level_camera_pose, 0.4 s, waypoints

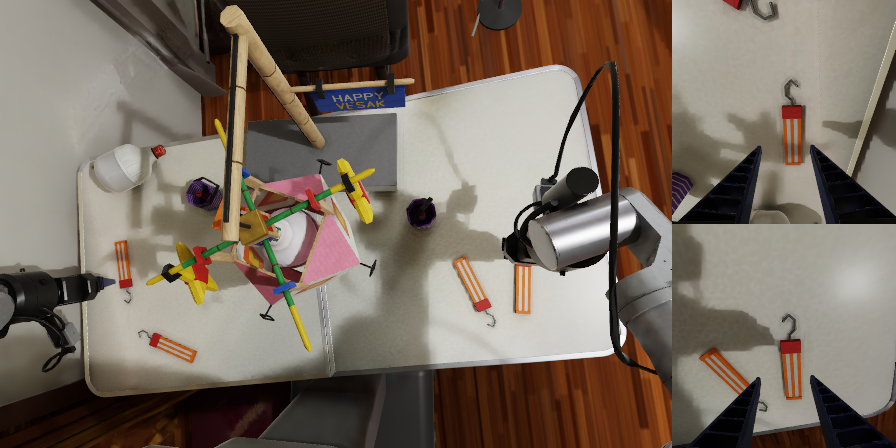R 213 811 24, 0 100 -3, 99 0 -10, 51. L -684 790 -31, -1 100 3, -98 -1 -17, 50. Camera 903, -19 98 12, 98 19 0
R553703256500600497599500490051 L329698242499600503402499483050

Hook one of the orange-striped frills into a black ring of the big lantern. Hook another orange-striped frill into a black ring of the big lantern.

R555703255502600499600497493050 L327700242496600501402497480050
